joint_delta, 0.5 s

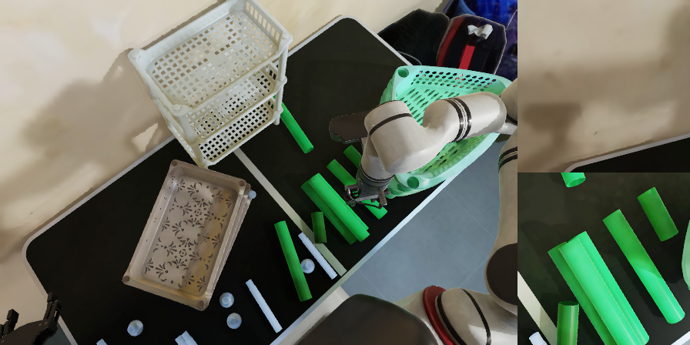R joints 40 61 -115 -122 -92 -105 277, 190 -288 184, -10 -11 -99, -50 -86 15, 37. L joints -9 -112 44 115 128 90 -149, 423 335 249, 79 -21 -58, -27 -96 -2, 63. Camera 190 5 908, 25 -21 -95, -64 -77 0

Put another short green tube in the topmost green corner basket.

R600652402497424496686499
